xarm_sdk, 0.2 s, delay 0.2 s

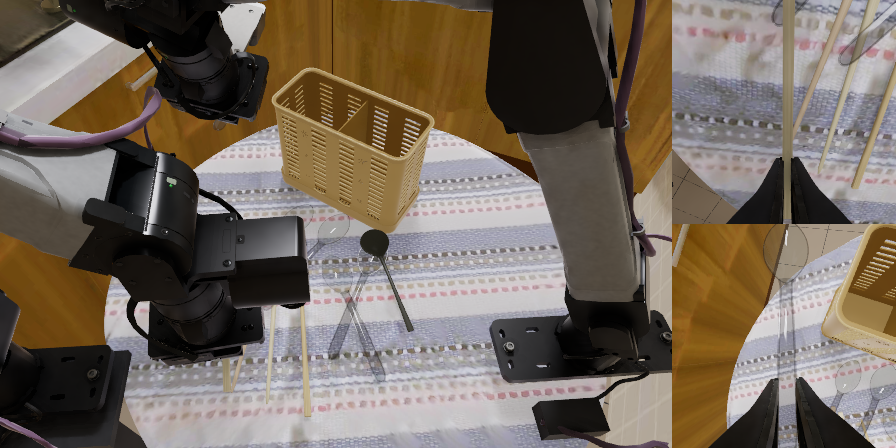R 263 77 182, 51 1 -86, -24 -96 -16, 11. L 20 86 61, 8 0 -100, 10 -99 1, 4. Camera -191 -21 553, 59 -4 -80, -7 -100 0
right.set_servo_cartesian([262.6, 77.0, 181.9, -169.5, -29.3, -19.5])
right.set_gripper_position(102)
left.set_servo_cartesian([19.7, 85.7, 60.9, 179.3, -4.6, 5.9])
left.set_gripper_position(38)

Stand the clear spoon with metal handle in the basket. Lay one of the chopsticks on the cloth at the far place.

right.set_servo_cartesian([227.1, -33.6, 297.0, -157.9, 8.5, -44.8])
right.set_gripper_position(0)
left.set_servo_cartesian([112.7, 168.3, 53.9, 180.4, -5.1, 0.0])
left.set_gripper_position(0)
